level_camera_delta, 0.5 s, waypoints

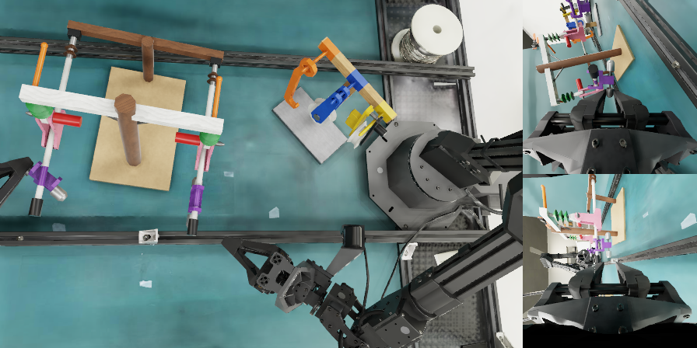R 111 648 45, -76 31 57, 33 94 -6, 26. L -179 652 142, 71 31 63, -34 94 -8, 14. Camera 758, 22 95 22, 98 -22 0

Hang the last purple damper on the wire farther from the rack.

R500500500500500500501 L499497502507503497486
